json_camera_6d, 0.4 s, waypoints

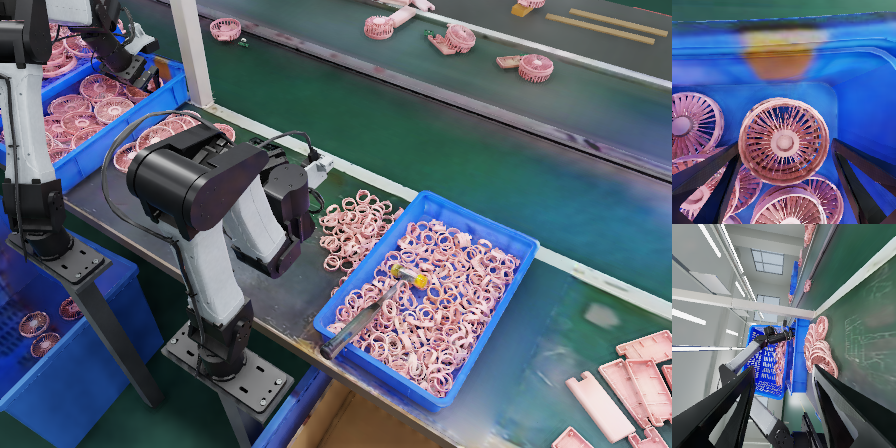R -135 -121 914, -40 -69 60, 13 60 79, 62. L -479 -341 1263, 21 37 91, 86 37 -35, 97. Camera 775, 0 -66 -75
{"right": {"position": [-0.135, -0.121, 0.914], "rotation": [0.908, -0.392, 0.151, 0.130, 0.605, 0.786], "gripper": 0.062}, "left": {"position": [-0.479, -0.341, 1.263], "rotation": [0.467, -0.852, 0.238, 0.859, 0.373, -0.350], "gripper": 0.097}}

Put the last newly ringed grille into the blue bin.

{"right": {"position": [-0.135, -0.121, 0.914], "rotation": [0.908, -0.392, 0.151, 0.130, 0.605, 0.786], "gripper": 0.062}, "left": {"position": [-0.484, -0.385, 1.194], "rotation": [0.467, -0.855, 0.226, 0.859, 0.378, -0.345], "gripper": 0.098}}
